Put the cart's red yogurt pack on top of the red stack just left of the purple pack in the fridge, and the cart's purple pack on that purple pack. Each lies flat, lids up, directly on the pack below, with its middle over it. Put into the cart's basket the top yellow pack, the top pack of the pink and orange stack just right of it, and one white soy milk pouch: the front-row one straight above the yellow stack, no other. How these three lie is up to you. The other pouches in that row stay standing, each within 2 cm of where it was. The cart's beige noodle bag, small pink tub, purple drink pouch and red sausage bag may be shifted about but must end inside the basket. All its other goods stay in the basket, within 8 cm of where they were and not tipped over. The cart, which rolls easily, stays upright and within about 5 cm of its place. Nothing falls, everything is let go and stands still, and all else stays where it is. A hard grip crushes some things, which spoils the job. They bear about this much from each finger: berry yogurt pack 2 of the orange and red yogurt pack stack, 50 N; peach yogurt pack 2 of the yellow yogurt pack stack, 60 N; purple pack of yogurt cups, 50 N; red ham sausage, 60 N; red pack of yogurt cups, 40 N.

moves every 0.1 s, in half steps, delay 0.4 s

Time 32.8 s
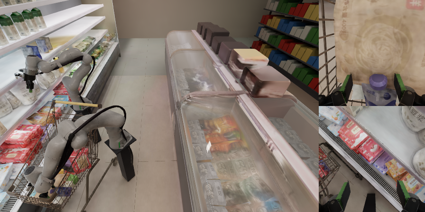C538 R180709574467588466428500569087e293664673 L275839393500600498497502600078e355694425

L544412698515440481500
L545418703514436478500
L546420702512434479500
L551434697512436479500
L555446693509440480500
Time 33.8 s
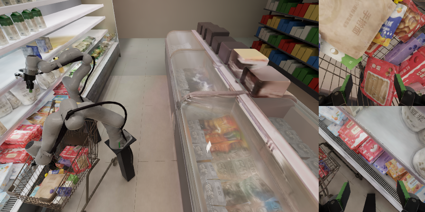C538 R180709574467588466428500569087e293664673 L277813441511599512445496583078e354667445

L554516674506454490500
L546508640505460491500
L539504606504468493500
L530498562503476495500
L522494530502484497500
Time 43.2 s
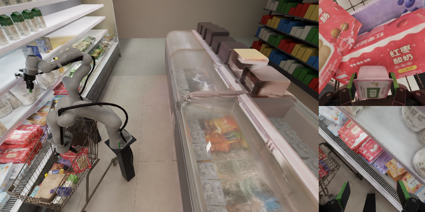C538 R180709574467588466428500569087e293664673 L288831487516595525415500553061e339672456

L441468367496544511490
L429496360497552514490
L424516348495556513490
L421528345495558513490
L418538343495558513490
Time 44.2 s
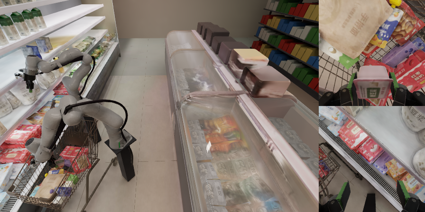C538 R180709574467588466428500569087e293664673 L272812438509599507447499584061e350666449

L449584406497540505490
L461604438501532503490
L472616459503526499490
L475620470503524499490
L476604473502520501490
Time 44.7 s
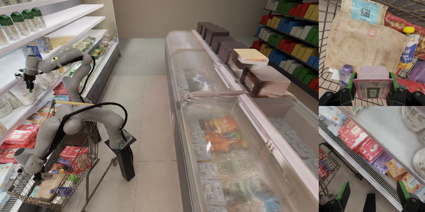C538 R180709574467588466428500569087e293664673 L259816409500600499479501598061e347678440

L477588476499516502490
L481562480499512502490
L485544482498510499490
L487532486498508499490
L490526485498508499490
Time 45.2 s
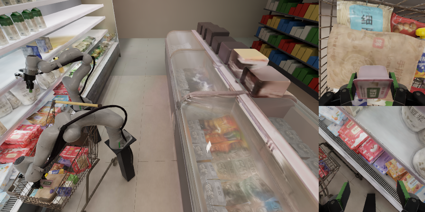C538 R180709574467588466428500569087e293664673 L257830406501600501489500599061e344690436

L493528487498506499490
L497530489498506499490
L498528492
L496522495
L497516496
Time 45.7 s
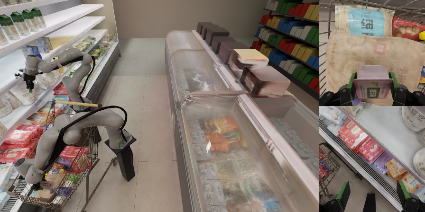C538 R180709574467588466428500569087e293664673 L255833405500600500491500600061e342694435

L499514497
L503512499
L504510500
L506510501
L506510501
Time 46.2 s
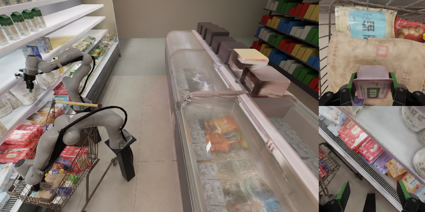C538 R180709574467588466428500569087e293664673 L255835404500600499493501600061e341696435

L506510501501500498515
L506508501501500498515
L506494501501500498515
L506478501501500498509
L503438502
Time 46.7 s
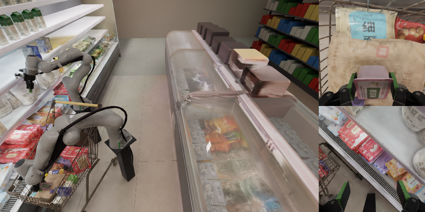C538 R180709574467588466428500569087e293664673 L254835403500600499493501600062e341696435

L503402502
L525378521499502497500
L547364540497502496500
L593378576492506493500
L632394605487508491500
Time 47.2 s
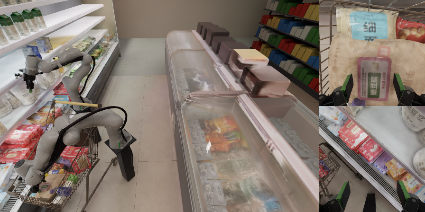C538 R180709574467588466428500569087e293664673 L253833402499600498494502600076e342694436

L659410622483508490500
L673420630477508492500
L680424629475506491500
L678426628474506493500
L665440635476506494500
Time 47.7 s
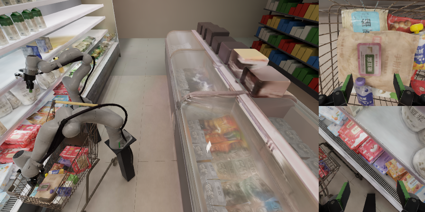C538 R180709574467588466428500569087e293664673 L260817411501600492501508600076e346677443

L653456640477504496500
L638482647479502497500
L627502650482502499500
L619514653485502498500
L614520650485502498500
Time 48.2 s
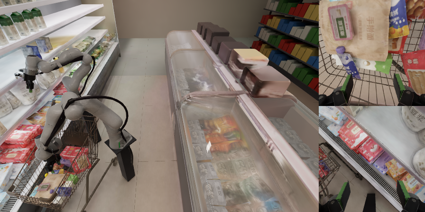C538 R180709574467588466428500569087e293664673 L285810433505597477511522597076e352659459

L610520643485500498500
L607516633485500498500
L593510600485498498500
L577504572488498498500
L558498536491496500500
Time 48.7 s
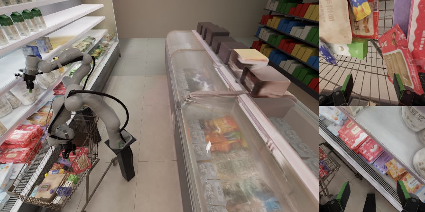C538 R180709574467588466428500569087e293664673 L301816463505594467518531593076e351654472

L543496510496494500500
L537494495497492501500
L534492492497492501500
L534492492497492501500
L536492493498492499500
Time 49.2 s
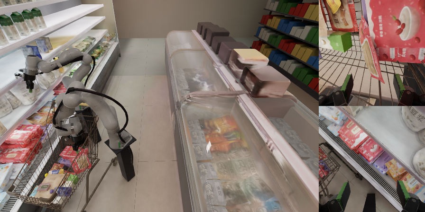C538 R180709574467588466428500569087e293664673 L309818478505592462521536591076e348654480

L532492492498494499500
L522490494
L511488497
L500486500
L496486500
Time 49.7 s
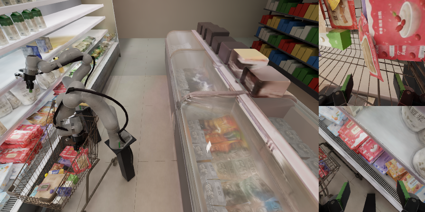C538 R180709574467588466428500569087e293664673 L312819478506592462519537591076e348653481

L496490500
L498494499
hold
L502504501
L501506503
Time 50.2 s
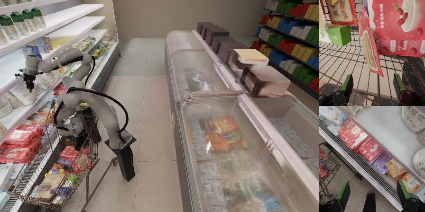C538 R180709574467588466428500569087e293664673 L314818477506592461518537591076e350653480

L499506502
L499506502
L499506502
L499506502
L499506502
L499506502
L499506502
L499506502
L499506502
L502518497
L500530491
L502552480
L501570473
L502584471
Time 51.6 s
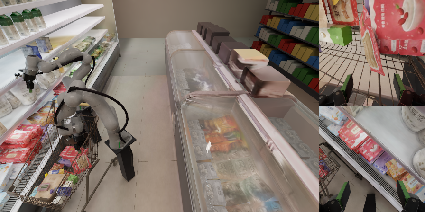C538 R180709574467588466428500569087e293664673 L315817477506592461518537591076e350653480

L504592472
L499590477
L496584479
L489572483
L486560483
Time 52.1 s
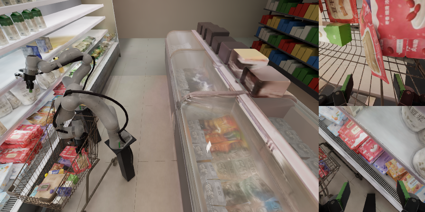C538 R180709574467588466428500569087e293664673 L317825472506591460519539590076e344658477

L484544487
L485534490
L487522495
L489512499
L492506502
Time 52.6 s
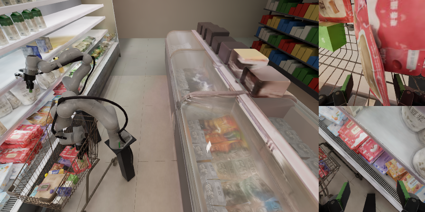C538 R180709574467588466428500569087e293664673 L317840467508591459519539590076e334670472

L492502502
L494502503
L494502503
L495500502
hold
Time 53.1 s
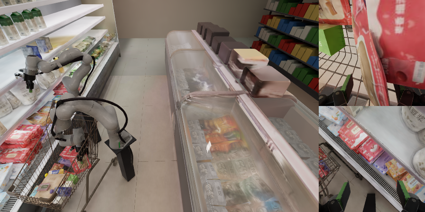C538 R180709574467588466428500569087e293664673 L317842466507591459519539590076e332673471

L497500501502500501460
L499500502500500500460
L499500502500500500460
L500500500499500502460
L500500500500500500460
